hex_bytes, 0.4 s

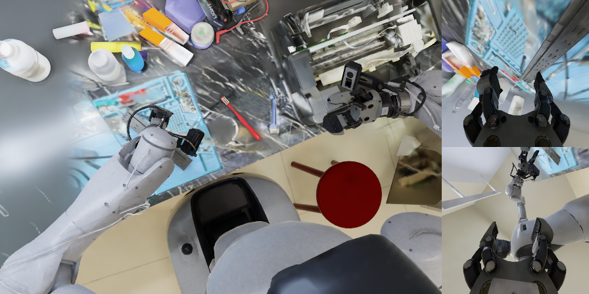R 327 775 75, -98 8 -16, 16 74 -65, 75. L -81 979 66, -5 93 35, -39 31 -87, 69. Camera 1039, 10 99 0, 99 -10 0

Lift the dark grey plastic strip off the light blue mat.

6DC9058D09C575CA306228568F17D67128209B86FD
